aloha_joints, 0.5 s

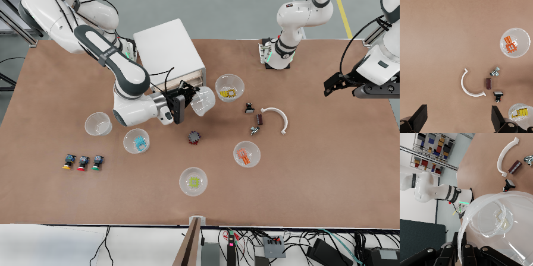R joints -9 31 50 -101 49 112 -43, 408 4 327, -55 74 -38, 48 -10 -87, 8. L joints 1 -6 -7 -96 2 90 -4, 519 492 485, 0 3 -100, -1 -100 -3, 89. Camera 844 38 1050, -31 -2 -95, -1 100 -2
[0.025, -0.110, -0.123, -1.670, 0.027, 1.563, -0.070, 1.00, -0.165, 0.539, 0.864, -1.758, 0.852, 1.952, -0.759, 0.09]

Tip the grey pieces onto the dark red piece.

[0.025, -0.110, -0.123, -1.670, 0.027, 1.563, -0.070, 1.00, -0.173, -0.013, 0.914, -1.839, 0.748, 1.826, -0.407, 0.09]
